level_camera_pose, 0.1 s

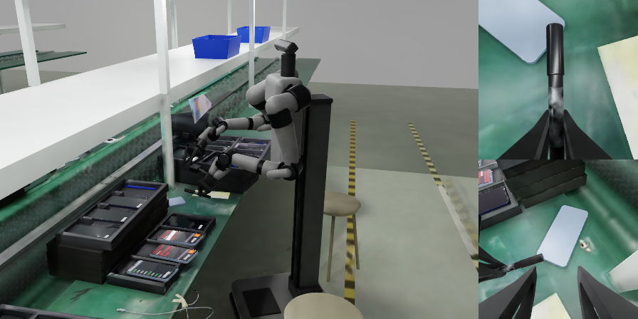R -243 717 1920, -49 58 -65, -75 10 66, 39. L -174 828 1813, -48 82 30, 45 -6 89, 12. Base. Camera 883, 0 34 94, 100 0 0
R439679730451558435425510566039 L456707703452582530545494589012 B500500500

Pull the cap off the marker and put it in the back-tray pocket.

R439678726450555432427516566040 L455705702451580535543487589000
